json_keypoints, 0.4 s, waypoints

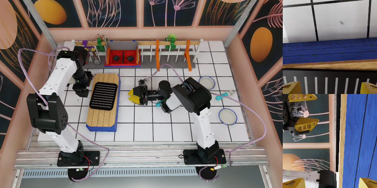R 292 52 94, -4 100 0, 0 0 -100, 48. L 312 271 142, 0 0 -100, 99 -11 0, 49. Camera -164 1 945, 48 0 -88, -1 -100 0
{"right": {"points": [296.5, -67.5, 94.1, 292.1, 52.4, 128.4, 291.9, 52.5, 60.3]}, "left": {"points": [311.1, 271.5, 261.6, 346.0, 267.7, 141.7, 277.1, 275.3, 141.4]}}

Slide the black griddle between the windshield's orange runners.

{"right": {"points": [296.1, -67.6, 93.9, 291.5, 52.2, 128.3, 291.4, 52.4, 60.0]}, "left": {"points": [314.5, 273.0, 239.2, 351.1, 268.8, 119.7, 281.6, 276.5, 118.7]}}
